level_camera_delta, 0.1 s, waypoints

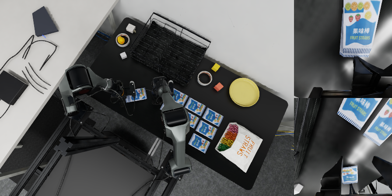R 48 1036 243, -5 100 -2, 1 -2 -100, 84. L -148 1063 236, 8 100 2, 16 0 -99, 0. Camera 1081, 0 98 21, 100 0 0

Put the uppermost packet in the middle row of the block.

R467505515499485502501 L502502501500500501500
